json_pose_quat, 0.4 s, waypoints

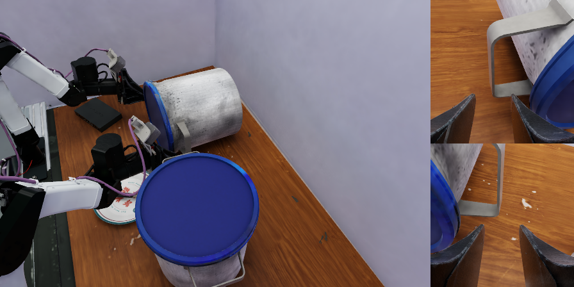R 424 13 130, 97 19 -14, 21 -97 12, 33. L 417 346 114, 97 -20 -11, -19 -97 12, 32. Camera 319 -508 786, 26 60 -75, 92 -40 0
{"right": {"position": [0.424, 0.013, 0.130], "rotation": [0.024, -0.746, -0.121, -0.655], "gripper": 0.033}, "left": {"position": [0.417, 0.346, 0.114], "rotation": [0.108, 0.745, -0.031, 0.658], "gripper": 0.032}}

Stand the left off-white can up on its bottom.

{"right": {"position": [0.468, 0.026, 0.141], "rotation": [0.012, -0.731, -0.088, -0.676], "gripper": 0.023}, "left": {"position": [0.458, 0.344, 0.115], "rotation": [0.059, 0.725, 0.015, 0.686], "gripper": 0.023}}
